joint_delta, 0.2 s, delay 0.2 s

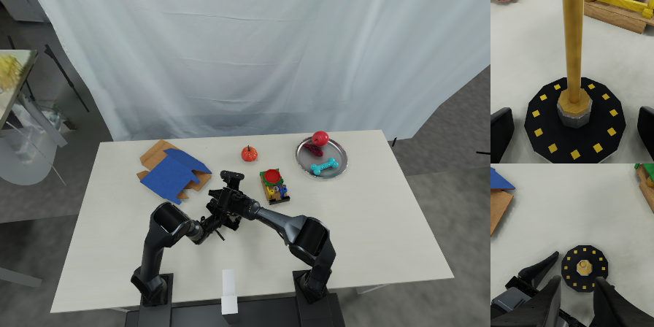R joints 29 103 -79 -28 59 82, 297 3 164, 48 -2 -87, -21 -97 -9, 25. L joints -46 118 -30 1 -54 -1, 309 6 16, 65 -58 -49, -66 -75 0, 98. Camera -149 -11 1054, 56 -4 -83, -3 -100 3

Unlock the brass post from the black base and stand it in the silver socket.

R499500500500500500499 L500525473497487499501
